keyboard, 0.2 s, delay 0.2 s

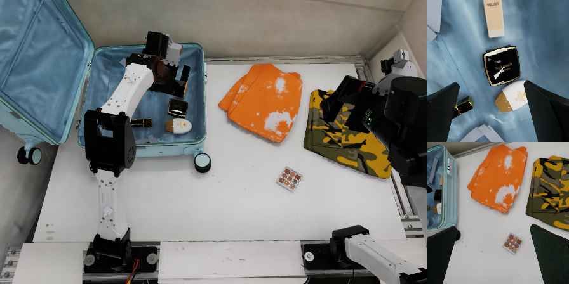R 286 578 438, -12 41 91, 95 31 -1, 95. L -160 826 699, 16 83 53, 95 2 -31, 85. Camera 955, -1 86 51, 100 1 0

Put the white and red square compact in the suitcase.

R> d9 r6 w1 i1 e2 L> d9 r16 s9 e2
